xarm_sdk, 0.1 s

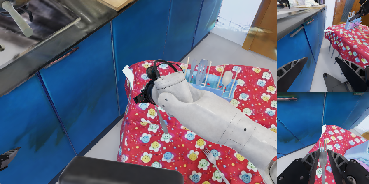R 521 22 142, 57 33 -75, 56 -83 6, 23. L 254 412 153, 76 -31 -58, -38 -93 -1, 82. Camera -15 -31 849, 60 10 -79, 17 -99 0
right.set_servo_cartesian([520.5, 22.1, 141.7, 175.1, -41.1, 37.3])
right.set_gripper_position(235)
left.set_servo_cartesian([254.4, 411.8, 152.6, -179.2, -54.8, -22.9])
left.set_gripper_position(850)

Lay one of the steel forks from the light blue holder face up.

right.set_servo_cartesian([465.9, 5.7, 84.5, 176.9, -28.1, 41.2])
right.set_gripper_position(187)
